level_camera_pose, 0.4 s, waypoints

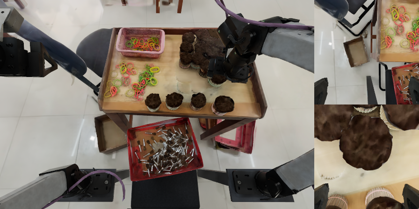R 252 477 312, 10 98 18, 97 -5 -26, 81. L -296 280 217, 2 89 45, 100 -2 0, 90. Camera 578, 0 92 38, 100 0 0
R563619328510598518597495474081 L426570304502589545600498500090

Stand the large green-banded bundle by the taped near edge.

R566621334506598518598498482085
